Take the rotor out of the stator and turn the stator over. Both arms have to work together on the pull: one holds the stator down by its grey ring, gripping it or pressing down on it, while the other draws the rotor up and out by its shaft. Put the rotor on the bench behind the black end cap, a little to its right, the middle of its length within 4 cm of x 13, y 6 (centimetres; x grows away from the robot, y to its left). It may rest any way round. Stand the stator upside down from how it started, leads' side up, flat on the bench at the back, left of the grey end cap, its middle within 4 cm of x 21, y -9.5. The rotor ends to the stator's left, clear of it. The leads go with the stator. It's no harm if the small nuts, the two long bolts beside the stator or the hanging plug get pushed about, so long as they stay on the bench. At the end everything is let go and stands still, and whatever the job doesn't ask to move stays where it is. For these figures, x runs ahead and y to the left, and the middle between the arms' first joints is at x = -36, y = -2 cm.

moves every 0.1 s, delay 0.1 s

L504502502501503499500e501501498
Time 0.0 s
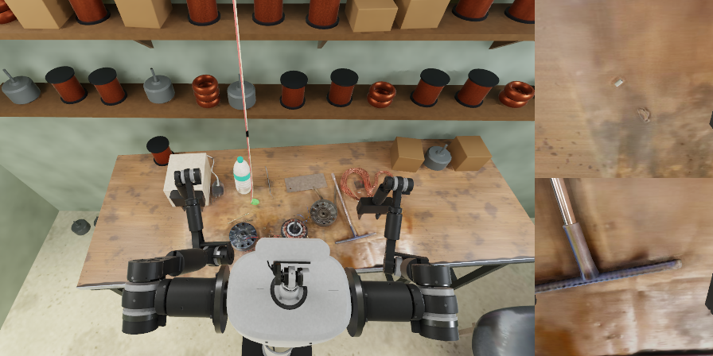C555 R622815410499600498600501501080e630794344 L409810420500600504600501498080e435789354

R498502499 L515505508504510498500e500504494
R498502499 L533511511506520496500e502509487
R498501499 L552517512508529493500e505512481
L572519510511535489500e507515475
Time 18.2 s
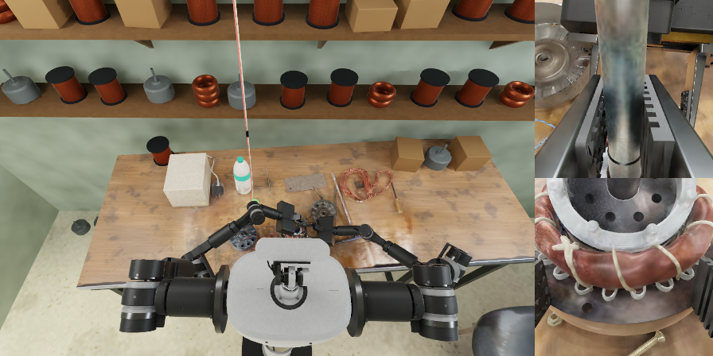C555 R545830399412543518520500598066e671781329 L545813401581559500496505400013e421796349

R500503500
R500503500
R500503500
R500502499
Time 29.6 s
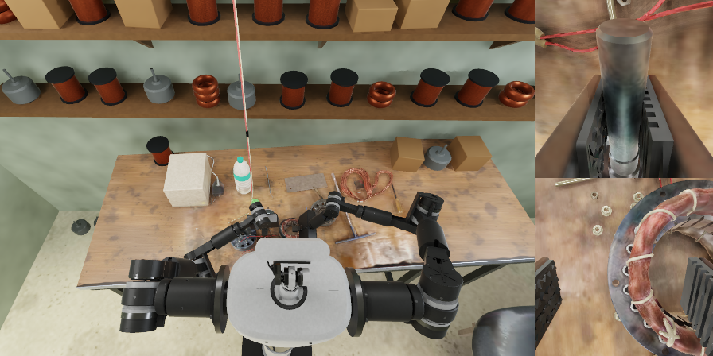C555 R532821388455589503505500600057e650753373 L499834404515598511401515501013e424796350

L499503500
L498503500e506502496
L498503501e506502495
L500504500
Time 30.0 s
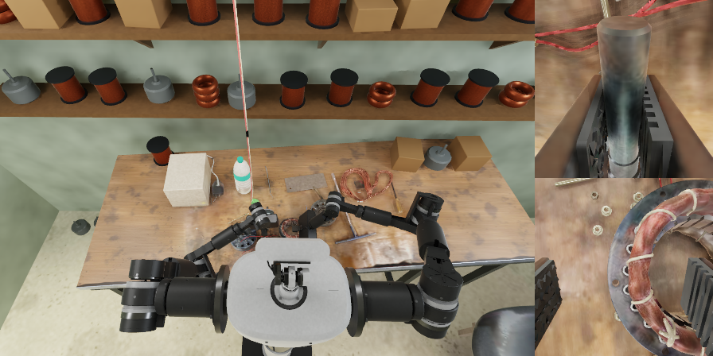C555 R532821388455589503505500600057e650753373 L499835405515598511401515501013e424796349

L500504500
L499503500
L499503500
L499502500
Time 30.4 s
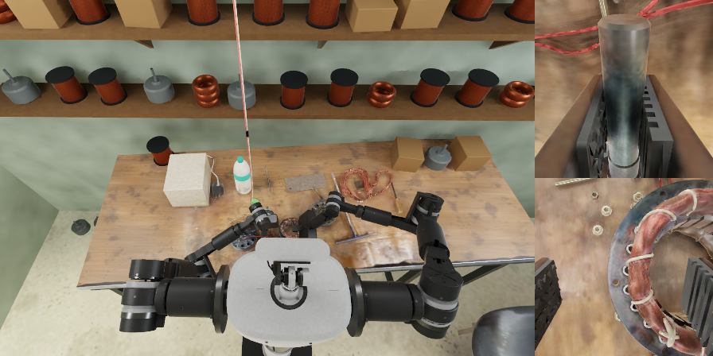C555 R532821388455589503505500600057e650753373 L499836405515598511401515501013e425797348

L499502500499500501490
L499503500
L500503500
L499503500
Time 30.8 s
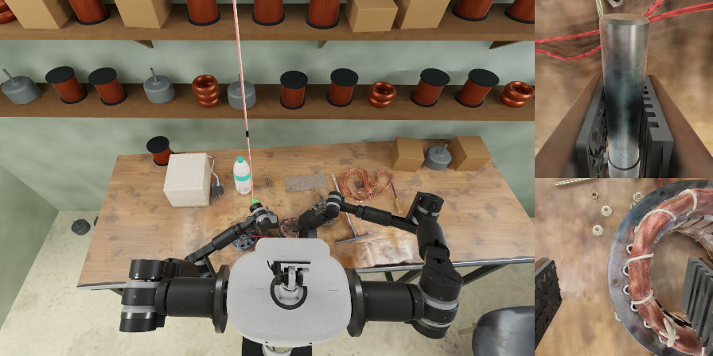C555 R532821388455589503505500600057e650753373 L499837404515598510401515501013e425797348

L499503500
L499503500
L499502500
hold
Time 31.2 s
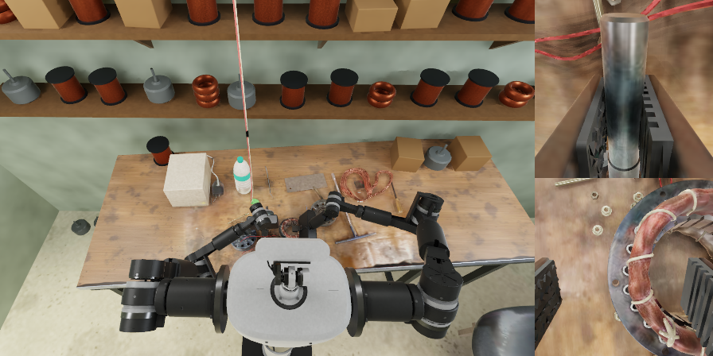C555 R532821388455589503505500600057e649753373 L499838405514598510401514501013e425797348

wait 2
R498505500500500496500 L499501500500499501514
R497510501500500492500 L500500500500499500513
R494510501500499492500 L501500500500500500509
R494511500500499492500
R495511500500499492500 L500496499
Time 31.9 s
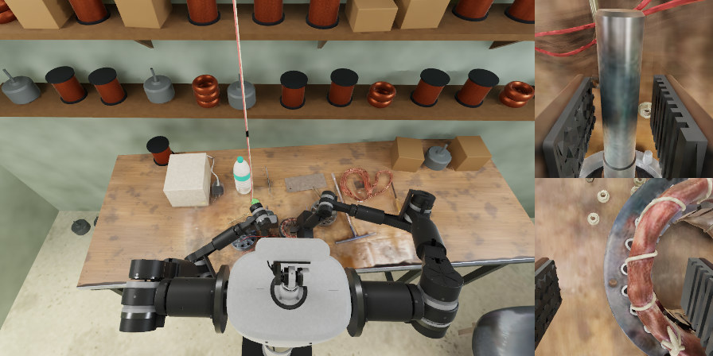C555 R531825389465593502505500600057e642753376 L498838405514598511401514499026e425797348

R496511500500499491500 L499493499
R497512500500500491500 L499491499
R497512499500499492500 L500490499
R498512499499499492500 L500490499
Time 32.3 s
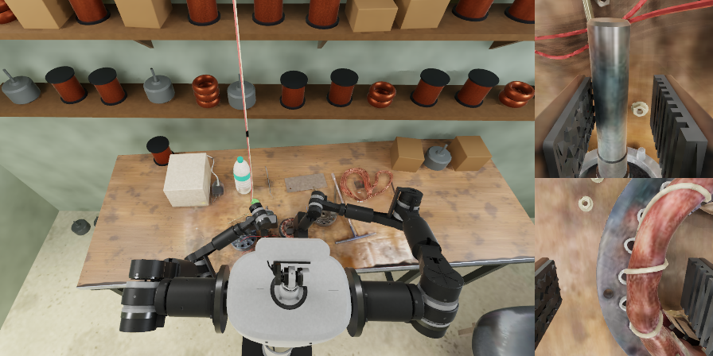C555 R531829389476597502504500600057e633753378 L497837404513599510401513499026e425797348

R499511500500500491500 L501490499
R499511500500499491500 L501490500500500498500
R498512499500499492500 L502490500501500496500
R498512499500500492500 L501492500501500494500
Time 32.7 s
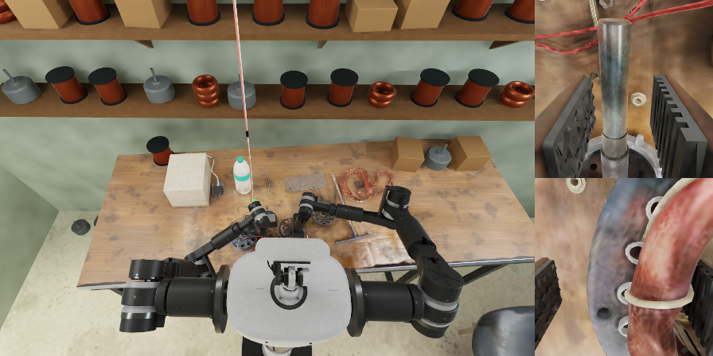C555 R531835389490600500504500600057e623753380 L497833404515598510401515499026e424796348

R498512499500499491500 L501494499500500493500
R498507499500499495460 L501495499500500493506
R497501498500500499460 L501495500500500493506
R499500499500500500460 L501495500501500493506
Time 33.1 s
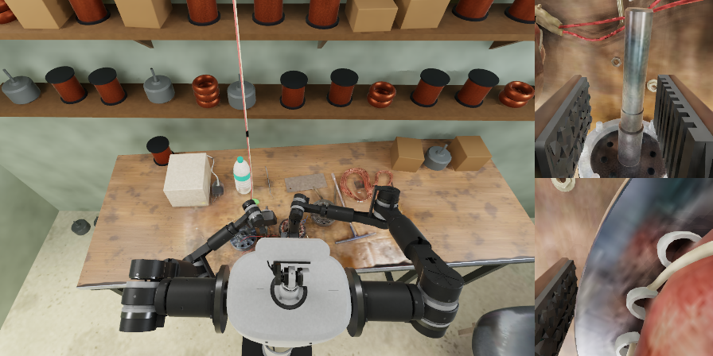C555 R530839389500600501503499600036e615753380 L498829404525596511403525498030e422798347

R500500500500500500469 L501496501501500493500
R500500500500500500469 L501496500500500493505
R500500500500500500469 L500496501500500493500
R501494500 L501496501500500494505
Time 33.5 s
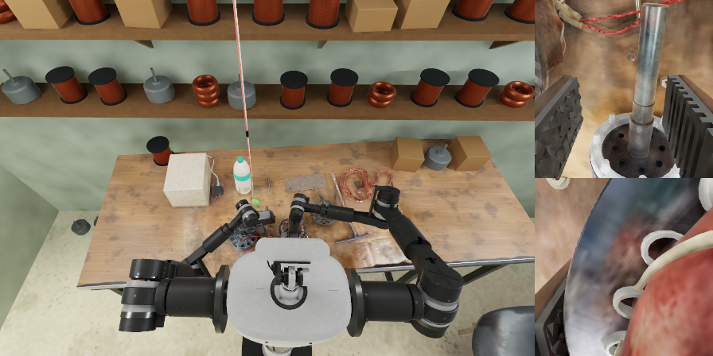C555 R530839389500600501504499600032e615753380 L499827405535593512406535498037e419799344

R501488500500501500490 L501497501500500495500e489501499
R501487500 L501496501501500495500e489500500
R500486502500505501490 L499497501501500496505
R500485502500508501490 L501497500500500496505
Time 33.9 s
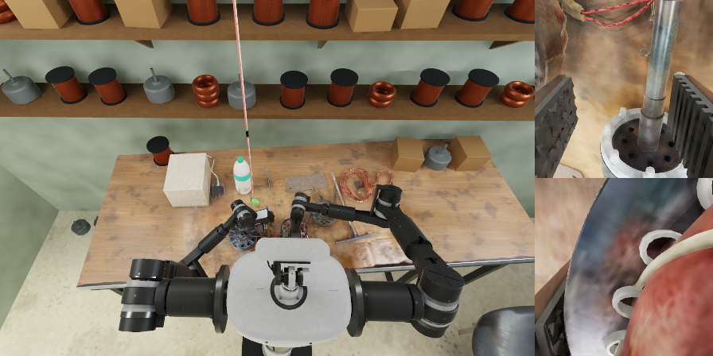C555 R532836389501600500506500600032e616751381 L500825405542590512410543498043e415800343

R501486501500508500490 L501497500500500496500
R500486502500508500490 L501497501500500495500
R500485502500508501490 L502497501500500495500
R500486503501507501490 L501498501501500496500
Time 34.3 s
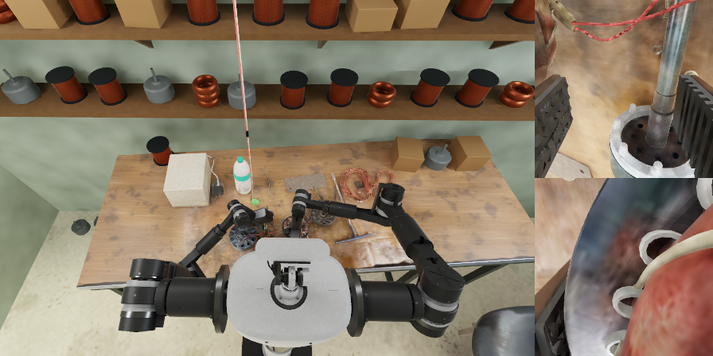C555 R532830389501600499518500598032e617750382 L500824406548587512413549498046e414801341

R501486503501508500490 L501497500501500496507
R500485503500508500490 L502497500500500495507
R500486504500507500490 L502497501500500495500
R500487505496508502490 L501497501500500495500
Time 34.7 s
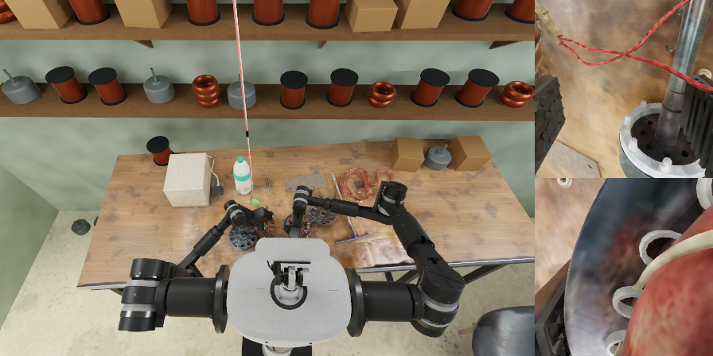C555 R533825390501600500530500595032e618748383 L501823406554583513416555498053e413802339

R500486505492509503490 L501497500500500495500
R501487507492508503490 L501497500500500496500
R501488507492508504490 L502498500501500496508
R501487507491509505490 L502497501501500495508
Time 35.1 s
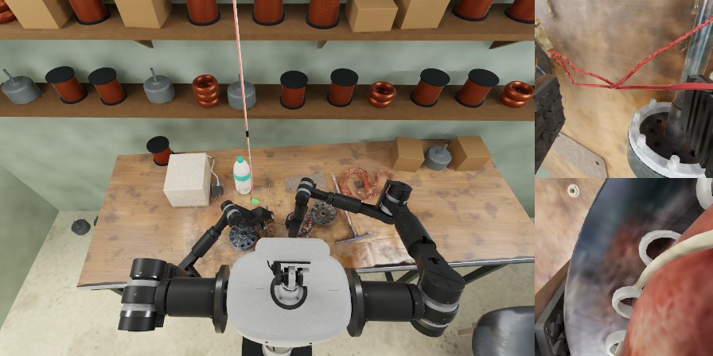C555 R533819392496599490541511591032e620747383 L502821407560579513420561497055e411803337

R501487507492509504490 L502497500500500495500e493501497
R501488507491510505490 L502496500500500495500e492501497
R500488507489512507490 L501497500500500494500
R502488508488513507490 L502496501501499493500
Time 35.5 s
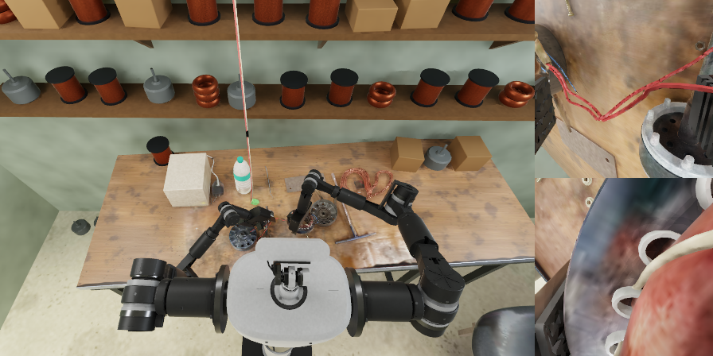C555 R533814393486596477551527582032e624748382 L503820407566574513426567497061e409803335

R502488508488513508490 L502496500501499493500
R501488507489512509490 L503496499500500493500
R501488507490512509490 L503496500500500493500
R501488507490513510490 L502496500500500493500
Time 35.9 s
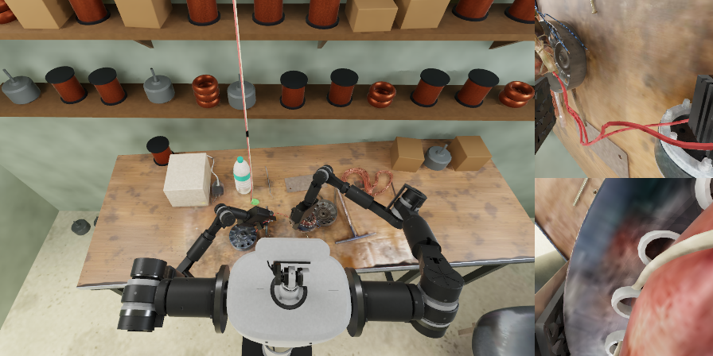C555 R534809396469589466560546565032e631752379 L504818407574566514434575497061e408805331

R502488508490513510490 L502497500500500494500
R502488507490513510490 L503497500501500494500
R501488507491513511490 L503496500501500493500
R502488507492512512490 L503496499500499493500
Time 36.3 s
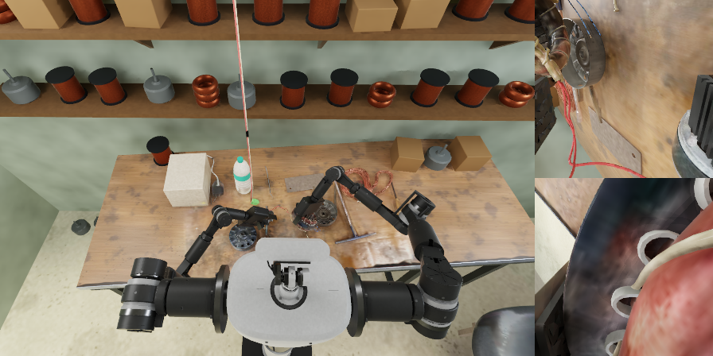C555 R534804399449577462562564546032e638757375 L506815407580558515442581498061e407805328

R502488507492512512490 L503496500500499493500
R502488507492513512490 L503496499500500493500e494501494
R502489507493513512490 L503497499501500493500e493501494
R502489507494512513490 L502497499501500493500
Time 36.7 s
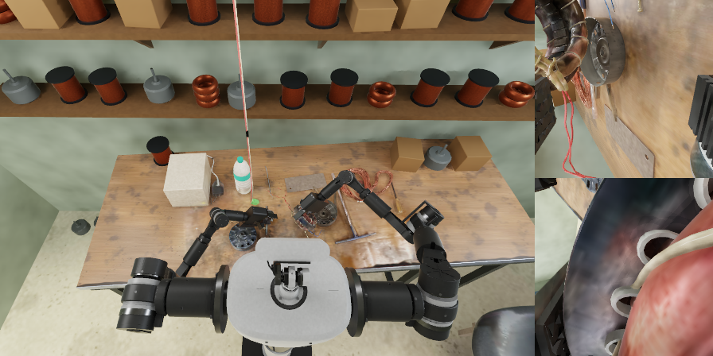C555 R534799402430562465556578527032e646764368 L507813407586549515451587498061e406806325

R502488507494512513490 L502497499500500493500
R503489506495512513490 L503497499500499494500
R502489506495512512490 L503497499500499494500
R502494503497507508490 L503498499500500496500
